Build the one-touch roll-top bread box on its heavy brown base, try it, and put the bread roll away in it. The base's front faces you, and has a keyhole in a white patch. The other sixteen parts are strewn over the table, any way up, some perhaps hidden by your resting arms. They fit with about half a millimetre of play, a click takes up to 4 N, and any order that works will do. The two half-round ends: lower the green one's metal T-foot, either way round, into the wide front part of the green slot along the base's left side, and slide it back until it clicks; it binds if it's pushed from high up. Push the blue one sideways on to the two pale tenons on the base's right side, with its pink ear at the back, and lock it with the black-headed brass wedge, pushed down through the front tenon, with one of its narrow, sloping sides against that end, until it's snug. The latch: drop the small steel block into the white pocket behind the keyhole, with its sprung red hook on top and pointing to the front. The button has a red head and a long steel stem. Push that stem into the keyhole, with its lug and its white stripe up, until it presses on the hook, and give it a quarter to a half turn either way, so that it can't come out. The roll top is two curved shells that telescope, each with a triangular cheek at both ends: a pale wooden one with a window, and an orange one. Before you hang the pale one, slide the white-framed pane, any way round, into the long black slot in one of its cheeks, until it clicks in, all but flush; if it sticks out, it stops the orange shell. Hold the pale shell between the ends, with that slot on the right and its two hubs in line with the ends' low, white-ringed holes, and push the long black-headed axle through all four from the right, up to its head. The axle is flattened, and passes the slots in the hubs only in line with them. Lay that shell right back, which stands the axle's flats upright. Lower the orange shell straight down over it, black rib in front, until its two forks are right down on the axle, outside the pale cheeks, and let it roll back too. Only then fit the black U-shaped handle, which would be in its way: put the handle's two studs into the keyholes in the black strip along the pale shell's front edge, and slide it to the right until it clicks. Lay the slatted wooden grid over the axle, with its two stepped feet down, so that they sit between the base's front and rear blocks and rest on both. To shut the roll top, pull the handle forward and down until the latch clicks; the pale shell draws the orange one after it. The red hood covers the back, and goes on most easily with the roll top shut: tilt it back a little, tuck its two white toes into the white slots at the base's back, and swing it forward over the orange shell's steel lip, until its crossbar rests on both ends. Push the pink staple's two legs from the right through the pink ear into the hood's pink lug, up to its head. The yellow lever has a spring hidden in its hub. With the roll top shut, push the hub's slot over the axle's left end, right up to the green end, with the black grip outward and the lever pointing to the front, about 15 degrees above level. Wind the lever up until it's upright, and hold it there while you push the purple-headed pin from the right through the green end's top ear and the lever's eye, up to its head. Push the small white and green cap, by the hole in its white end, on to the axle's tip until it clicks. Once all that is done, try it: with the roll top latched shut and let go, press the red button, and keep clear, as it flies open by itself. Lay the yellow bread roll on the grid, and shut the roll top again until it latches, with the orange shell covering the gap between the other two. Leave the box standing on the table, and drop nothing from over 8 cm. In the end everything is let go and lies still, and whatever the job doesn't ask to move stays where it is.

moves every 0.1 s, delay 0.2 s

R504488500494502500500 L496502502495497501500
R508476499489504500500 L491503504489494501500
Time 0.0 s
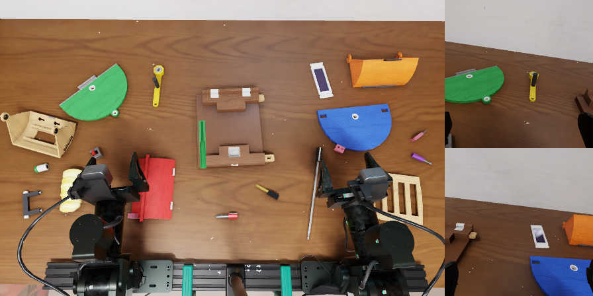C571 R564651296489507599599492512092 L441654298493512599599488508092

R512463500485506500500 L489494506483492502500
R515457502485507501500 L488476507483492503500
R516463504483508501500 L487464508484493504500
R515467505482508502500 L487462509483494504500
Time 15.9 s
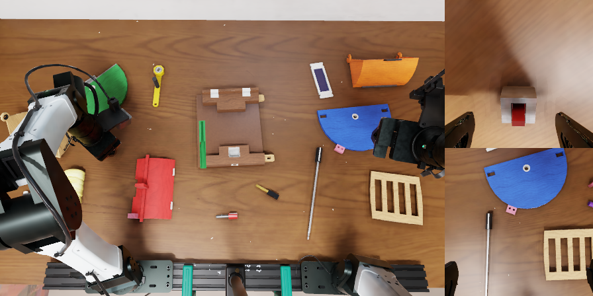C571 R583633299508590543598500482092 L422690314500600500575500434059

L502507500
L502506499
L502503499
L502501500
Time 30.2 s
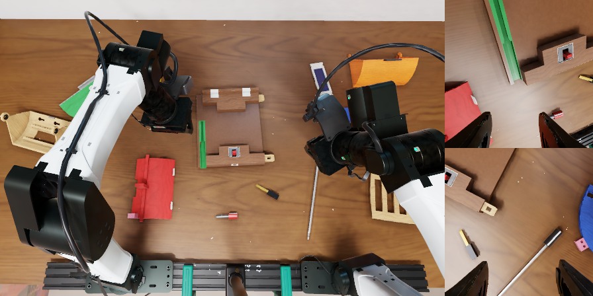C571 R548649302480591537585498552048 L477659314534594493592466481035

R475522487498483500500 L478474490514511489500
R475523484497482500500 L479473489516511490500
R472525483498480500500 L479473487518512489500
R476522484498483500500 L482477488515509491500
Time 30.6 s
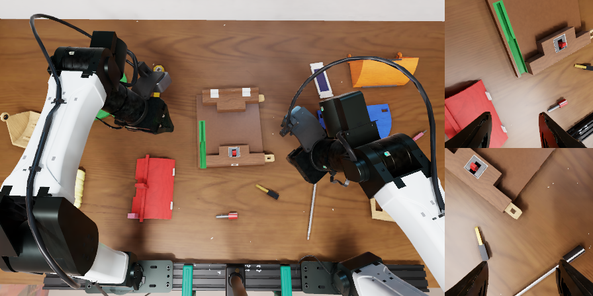C571 R540655299474591532574498567048 L468653313545589500585457469035

R477524481497482500500 L482475488518509492500
R475525479498481500500 L483475486520510492500
R478523481498483500500 L485478487518508494500
R479525477497482500500 L486477487520508494500
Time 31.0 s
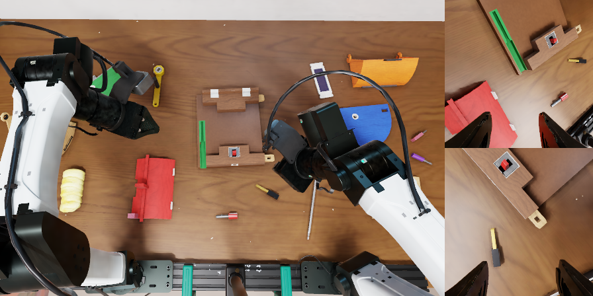C571 R533660296469591528563498577048 L462649311554584506578453459035

R477525475498480501500 L486478485521508494500
R481523477498483500500 L487481486519506495500
R482524474497482500500 L489480486521506496500
R480526472498481500500 L490480484522506496500
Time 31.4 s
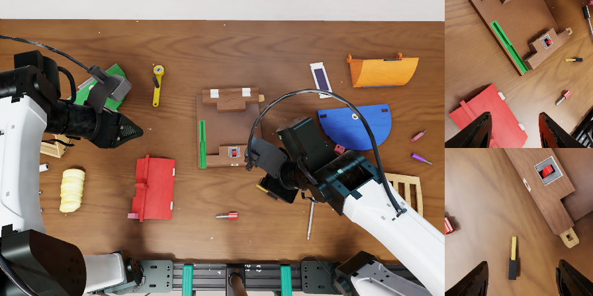C571 R524667289464591520545498589048 L455643308561577518572455447035

R483524473498483500500 L491482485520505497500
R485526470497482500500 L492483486521505498500
R486525471498482500500 L492485485522504499500
R487524471497483500500 L493486485520503499500
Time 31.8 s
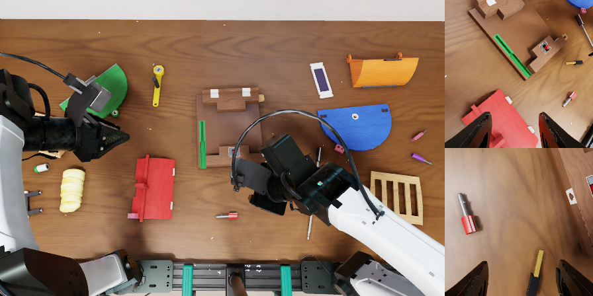C571 R517674282461591514529498596048 L450640304566570529568462438035

R490523474498485500500 L497492484518503499500
R492520477498487500500 L500498483516502498500
R495519478498489500500 L500502483514501498500
R496516481498490500500 L500500486513501499500
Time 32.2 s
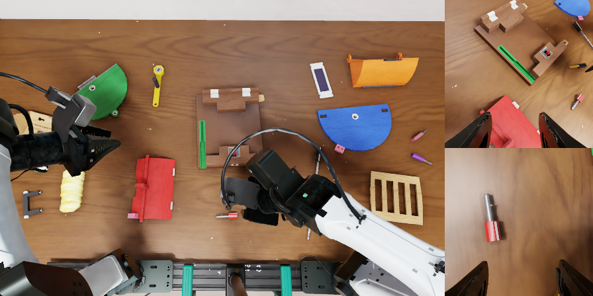C571 R512680276458591507513498599048 L446638300568562538566470432035

R498513485497493500500 L501497490511501500500
R498512489497495500500 L502495494509501501500
R498513491498496500500 L503494495506501501500
R498514490498496499500 L503494495505500501500
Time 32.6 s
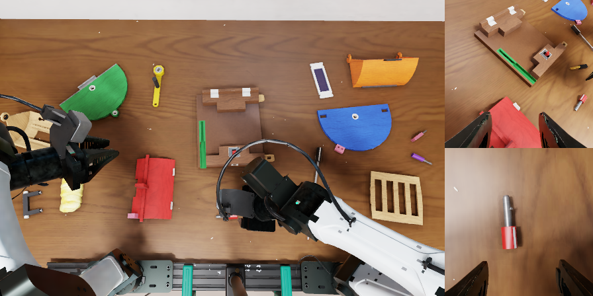C571 R511683272458591504506498600048 L445640297570557543566473429035

R499514490497497499500 L503495495503500501500
R500514491498497499500 L503496495503500501500
R501512492498498499500 L502496497
R502510492497498499500 L501498498
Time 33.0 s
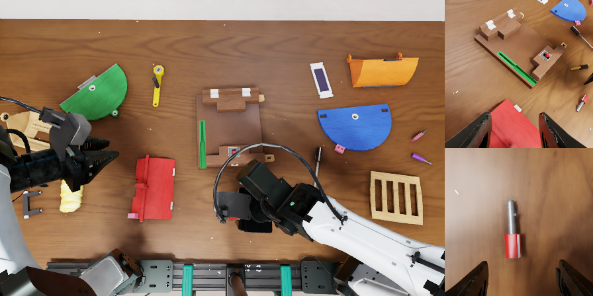C571 R509686271457590503503498600048 L446640297570556545565476428035

R502508493
R502506494
R502505494
R502505494
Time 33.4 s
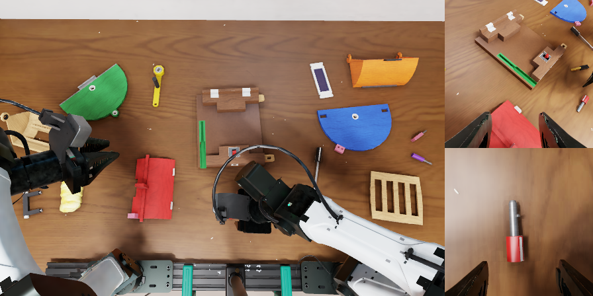C571 R509687271458591502502499600048 L446639296570555545565478427035

R502505494
R502505495
R501503496
R500501498
hold
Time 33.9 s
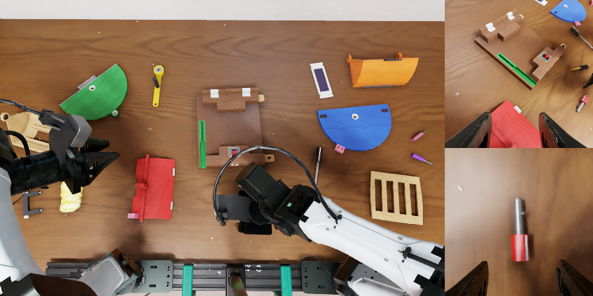C571 R509688270458591501502500600048 L446639296570555545565478427035

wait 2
R500501500501499499500
R500502500502498499500
R500503501502498499500
R500503501503497498500
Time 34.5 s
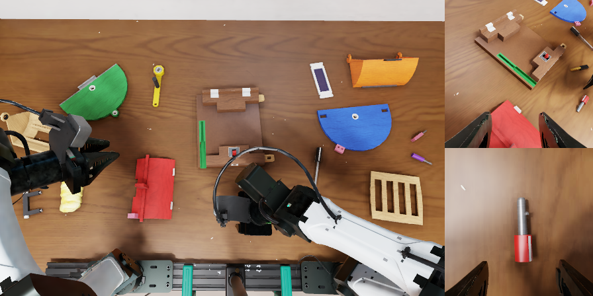C571 R509689269458591500501501600048 L446639296570555545565478427035

R501504501503497498500
R500504502503497498500
R500506504503499498500
R499508503502500498500
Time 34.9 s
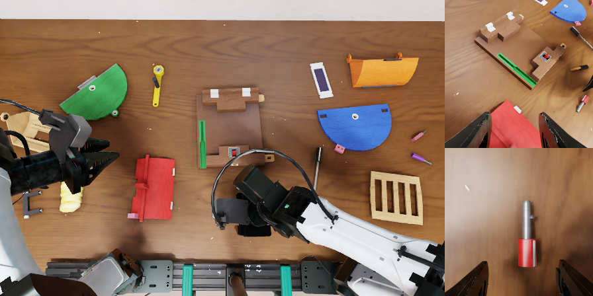C571 R508689268458591499497500600048 L446639296570555545565478427035

R499509503502501498500
R500510503501501498500
R501507503501502498500
R501507503501502498500
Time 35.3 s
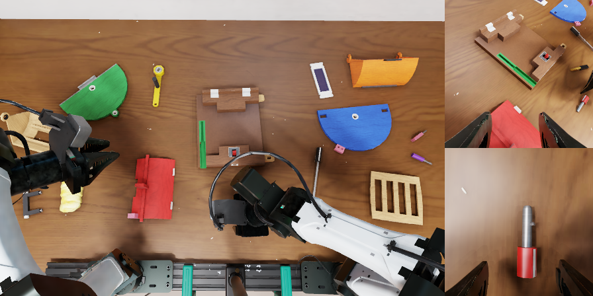C571 R507692268458591499495498600048 L446639296570555545565478427035

R499507503502502498500
R500507503501502498500
R502505503501502497500
R503503503501503498500
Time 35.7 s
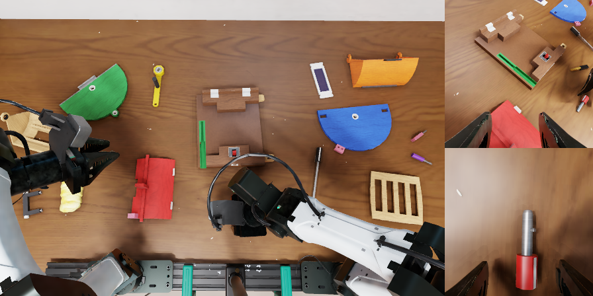C571 R506694268458591499494498600048 L446639296570555545565478427035

R502501504501503498500
R502501503501502498500
R502501504501502498500
R501500503
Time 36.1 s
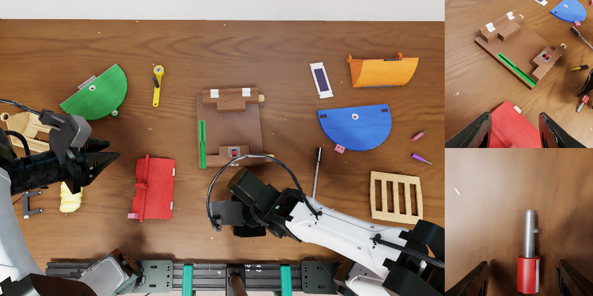C571 R506695268458591499494498600048 L446639296570555545565478427035

R501500502
R500499502
R499499501
R499498501
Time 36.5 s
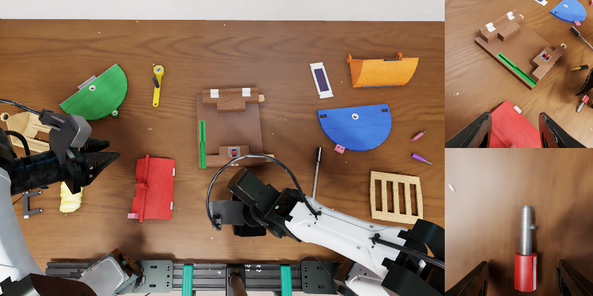C571 R507695269460592500495498600048 L446639296570555545565478427035

R498498501
R498498501
R498498501
R498498501
R498498501
R498498501
R498498501
R499499501
hold
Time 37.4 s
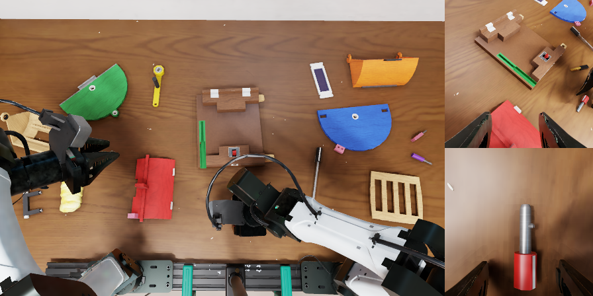C571 R507695269460592501496498600048 L446639296570555545565478427035

hold
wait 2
R499499500500500501460
R500500500500500501460
R500500500500500501481
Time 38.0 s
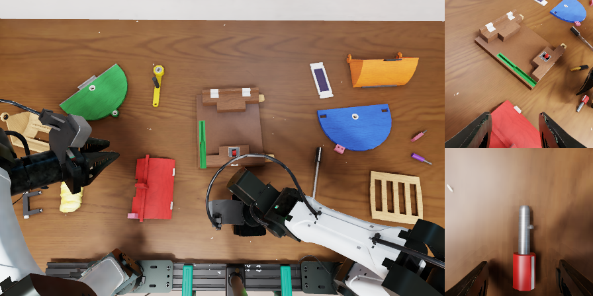C571 R507695269460592501496497600037 L446639296570555545565478427035

R500500500500500501493
R499500499500500501494
R499500499500500500494
R500494499
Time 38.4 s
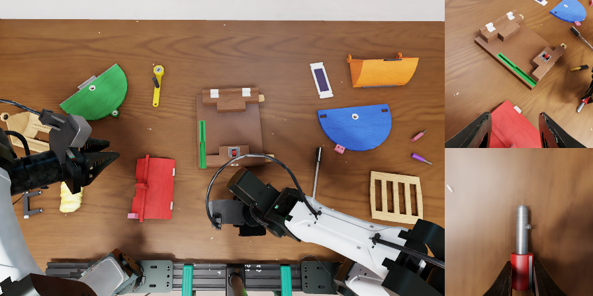C571 R507695269460592501496497600014 L446639296570555545565478427035

R501489499
R499474500
R496461503
R493466506503500504490
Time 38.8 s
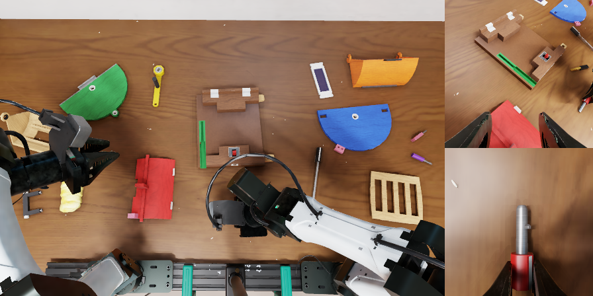C571 R508695268461592500496499600014 L446639296570555545565478427035

R493479506503500504490
R498493501
R499496500
R499496500
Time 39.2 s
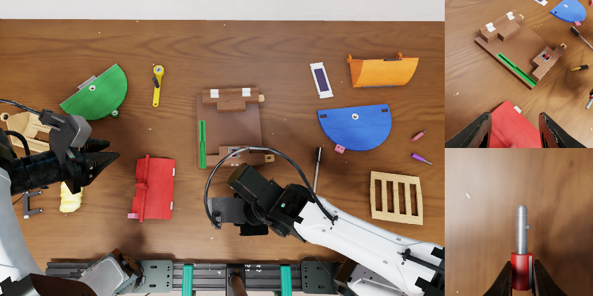C571 R507686269460592501496497600014 L446639296570555545565478427035

R499496501
R498496501
R498496501
R498497501
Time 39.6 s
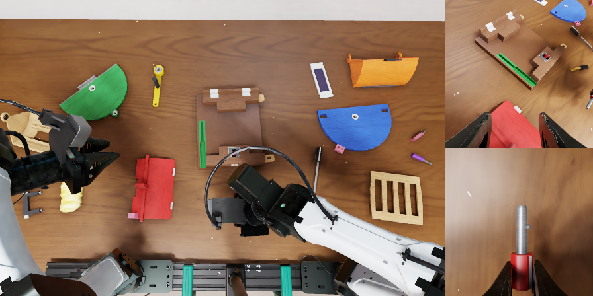C571 R507686269461592500496498600014 L446639296570555545565478427035

R499498500
hold
hold
hold
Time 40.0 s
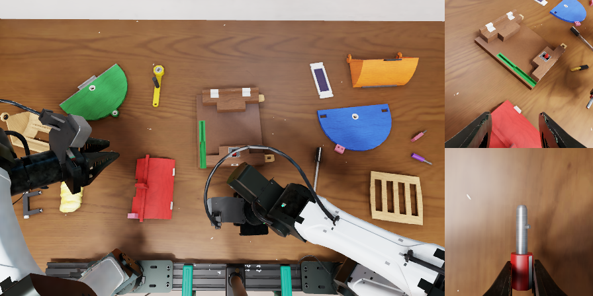C571 R506685269460592501496497600014 L446639296570555545565478427035

R502498500498505496490
R503496500496510493490
R503498502496516489490
R504503504496519486490
R507510505497522483490
R509512506498524482490
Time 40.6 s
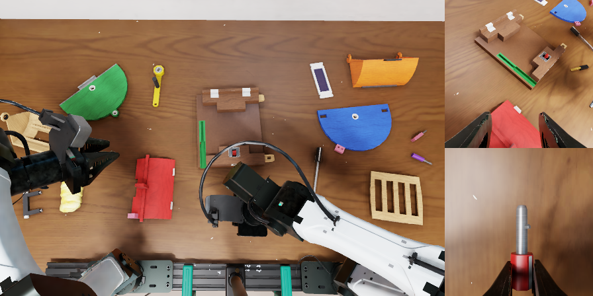C571 R507682268466594499504502600014 L446639296570555545565478427035

R510512507500524482490
R510512508502525482490
R511512508503525482490
R511511508505525482490
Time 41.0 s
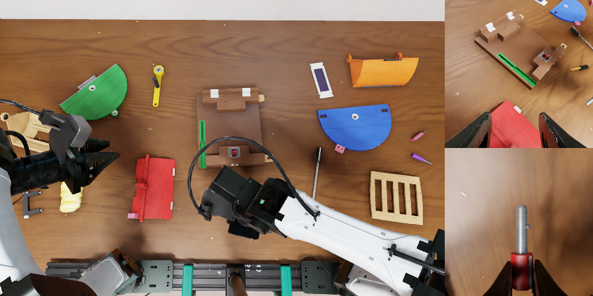C571 R508683268482598500524505597014 L446639296570555545565478427035

R511510510507524482490
R511510510508524482490
R511510511510524482490
R510509511512524482490
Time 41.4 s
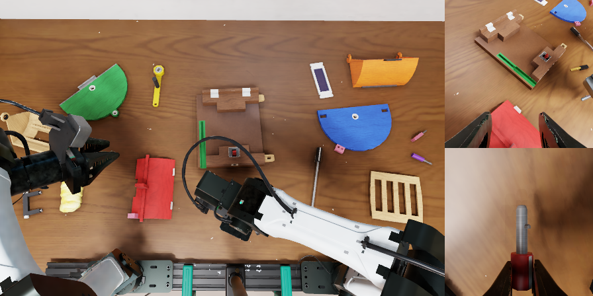C571 R510685268497600503543499590014 L446639296570555545565478427035

R510507512514523483490
R509507514516522483490
R509506515518521484490
R508506515520520484490
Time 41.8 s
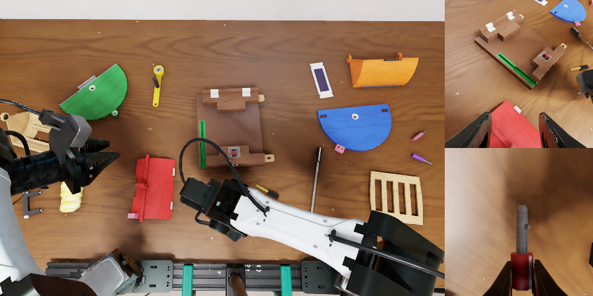C571 R512686270517598509562482577014 L446639296570555545565478427035

R507505515522519485490
R506504516523518486490
R505503518525517487490
R503503519526516488490
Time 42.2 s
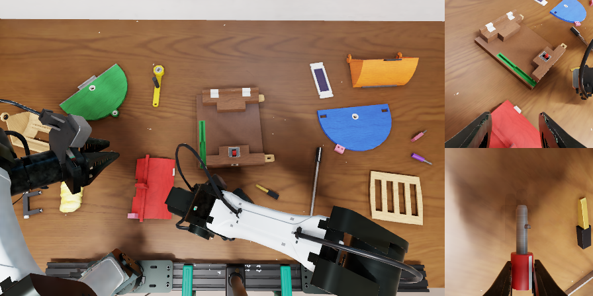C571 R513687272534592518571462560014 L446639296570555545565478427035

R501503519528514489490
R500503519529513490490
R498503521531511491490
R496504523532509492490
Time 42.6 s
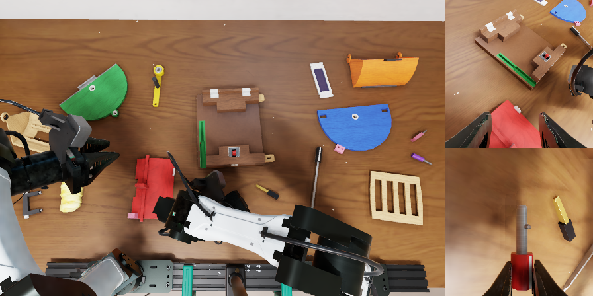C571 R512687275548583529573444539014 L446639296570555545565478427035

R495506524530507494490
R495507524526504495490
R497506521521502496490
R499504519515500496490
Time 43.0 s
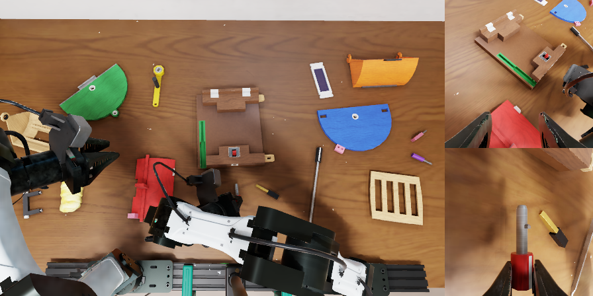C571 R510688279557571542572432516014 L446639296570555545565478427035

R502503517511499496490
R503504516508498496490
R504505516507498495490
R504507517506499495490
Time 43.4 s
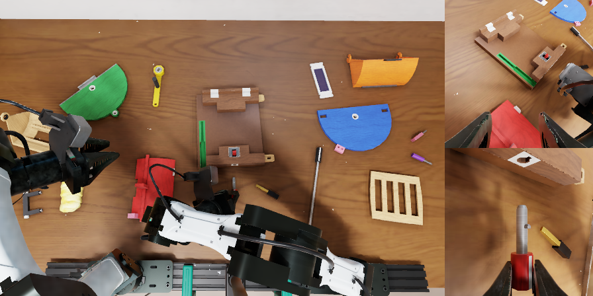C571 R508689283558566548573432506014 L446639296570555545565478427035

R504507518505499495490
R505506515505498495490
R504505512504498496490
R504505509504497495490
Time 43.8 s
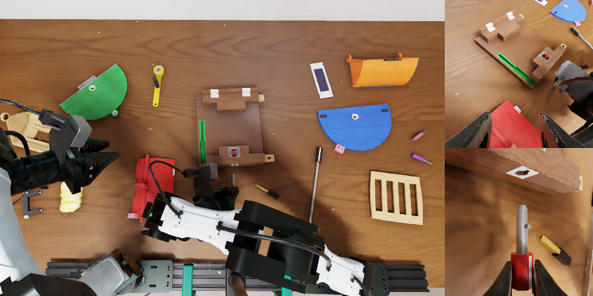C571 R508689285558565549572431505014 L446639296570555545565478427035

R505505508504497495490
R505505508504497495490
R505505508503498495490
R506505506502498495490
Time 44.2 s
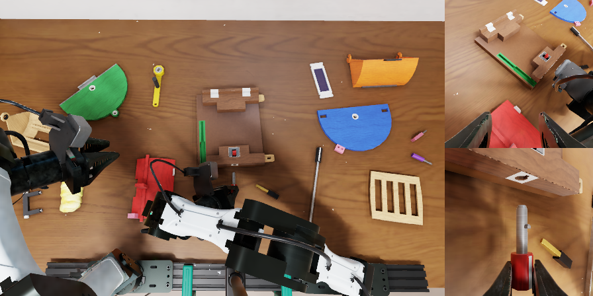C571 R508689286558564550573431504014 L446639296570555545565478427035

R504504504501499496490
R503501502
R502501500
hold
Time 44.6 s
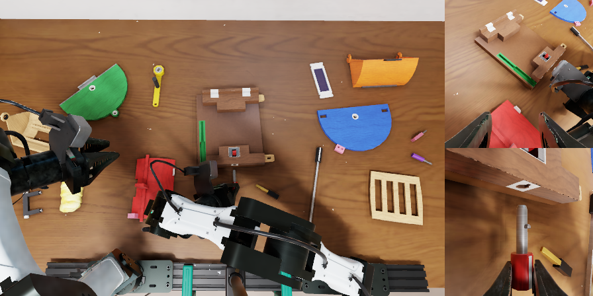C571 R509690288559561552570429503014 L446639296570555545565478427035

R502500499
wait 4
R501501501500500501490
R502502503500499502490
R501501506
R500498508
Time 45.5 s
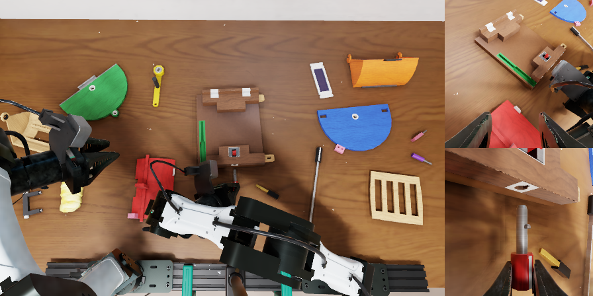C571 R509690288560560553569428503014 L446639296570555545565478427035

R497496509
R496495507501499503490
R495495505501499503490
R495495503501499503490
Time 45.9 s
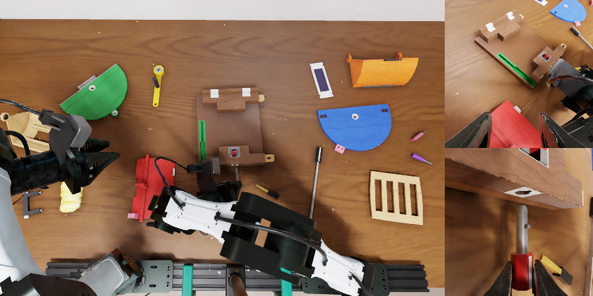C571 R511692290560561552569428504014 L446639296570555545565478427035

R495495502502499503490
R495495503502499504490
R494495502502500504490
R496494502
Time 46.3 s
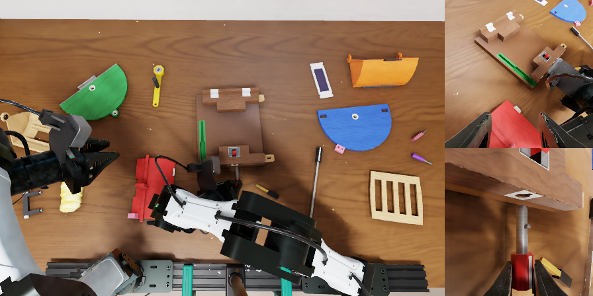C571 R510692290560561552569428505014 L446639296570555545565478427035

R497494501
R497494501
R497494501
R498496501
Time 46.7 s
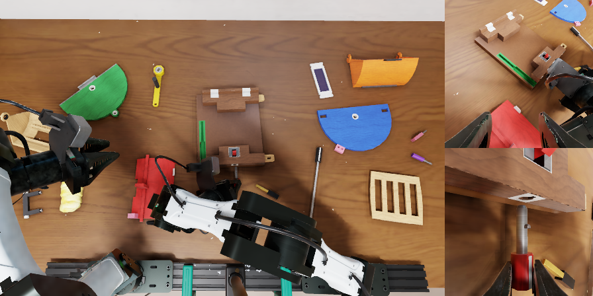C571 R510692290559561552570428505014 L446639296570555545565478427035

R498498501
hold
R499500502
R499500505
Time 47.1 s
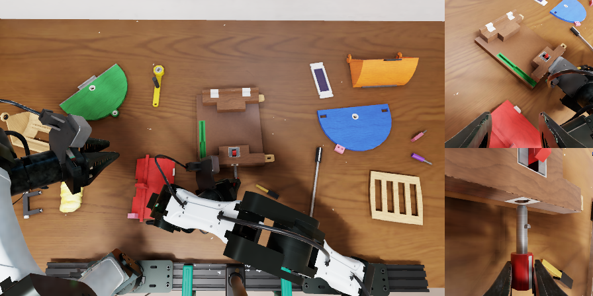C571 R510691291558562553571429504014 L446639296570555545565478427035

R499500507
R498500508
R497500506
R497500506
R497500506
R497500506
R497500506
R497500506
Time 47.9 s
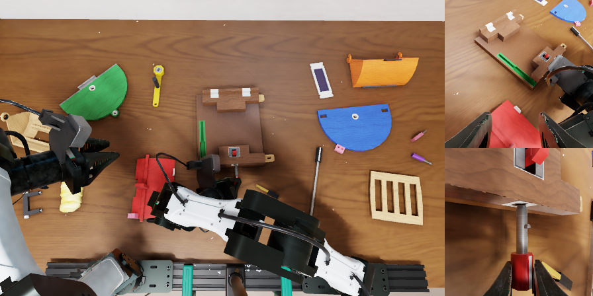C571 R510691291559562552571430504014 L446639296570555545565478427035

R498499506
R499499505
R499499505502498499490
R499499505502499499490
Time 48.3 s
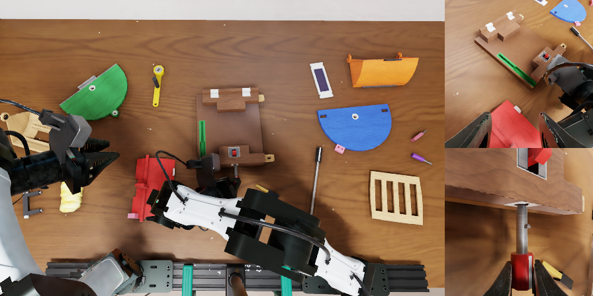C571 R510691291559563551571430505014 L446639296570555545565478427035

R499499505502499499490
R499499505503499499490
R500499504503499499490
hold
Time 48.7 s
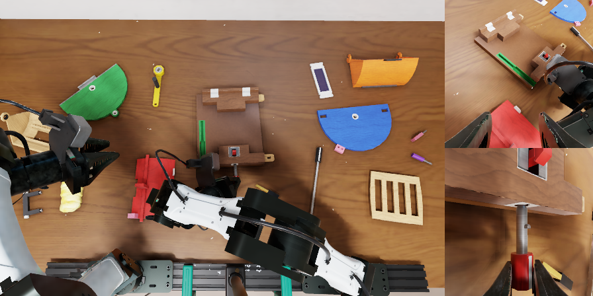C571 R509690292558563551572430505014 L446639296570555545565478427035

R502501498
R501501498
R502501498
R502501498
R501501498
R502501498
